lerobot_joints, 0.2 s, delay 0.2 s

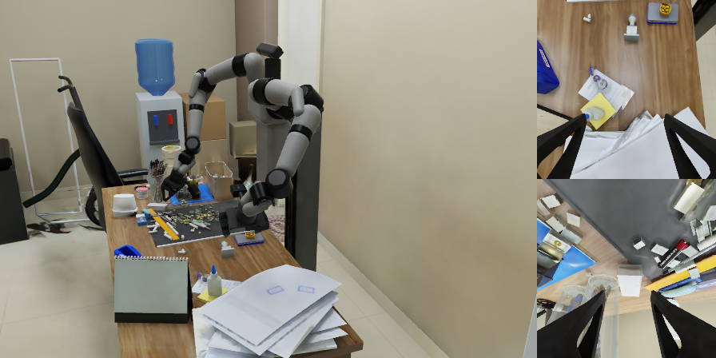R joints -68 44 -115 -97 -42 26 -38, 413 -245 64, 36 -25 -90, 56 83 0, 53. L joints -30 97 -58 -76 29 -52 -66, 292 461 207, 1 -57 -82, -100 1 -1, 89. Torso joints 689. Base. Camera 639 1713 847, -31 -89 -34, -95 33 0
{"right_j1.pos": -68.1, "right_j2.pos": 44.3, "right_j3.pos": -114.6, "right_j4.pos": -96.5, "right_j5.pos": -41.9, "right_j6.pos": 26.3, "right_j7.pos": -38.2, "right_grip.pos": 58, "left_j1.pos": -29.9, "left_j2.pos": 97.4, "left_j3.pos": -57.8, "left_j4.pos": -76.5, "left_j5.pos": 29.1, "left_j6.pos": -52.4, "left_j7.pos": -65.7, "left_grip.pos": 99, "t1.pos": 688.6, "forward.pos": 0.0, "left.pos": 0.0, "turn_left.pos": 0.0}

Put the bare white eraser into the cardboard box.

{"right_j1.pos": -64.1, "right_j2.pos": 41.7, "right_j3.pos": -112.6, "right_j4.pos": -90.7, "right_j5.pos": -42.0, "right_j6.pos": 25.2, "right_j7.pos": -36.8, "right_grip.pos": 60, "left_j1.pos": -29.9, "left_j2.pos": 97.4, "left_j3.pos": -57.8, "left_j4.pos": -76.5, "left_j5.pos": 29.1, "left_j6.pos": -52.4, "left_j7.pos": -65.7, "left_grip.pos": 100, "t1.pos": 688.6, "forward.pos": -0.3, "left.pos": 0.0, "turn_left.pos": 0.0}
